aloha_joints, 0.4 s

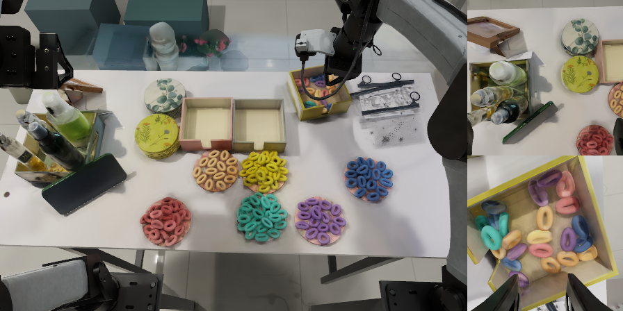R joints 19 137 127 -73 -4 -63, 462 -135 91, 9 11 -99, 99 -14 7, 34. L joints 13 76 98 -84 7 12, 273 352 325, 49 -1 -87, -1 -100 0, 98. Camera -23 52 679, 43 4 -90, 3 -100 -2
[0.227, 1.330, 1.716, -1.460, 0.118, 0.205, 1.00, 0.336, 2.385, 2.217, -1.280, -0.078, -1.093, 0.35]

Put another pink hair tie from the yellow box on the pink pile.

[0.227, 1.330, 1.716, -1.460, 0.118, 0.205, 1.00, 0.305, 2.491, 2.308, -1.333, -0.127, -1.530, 0.33]
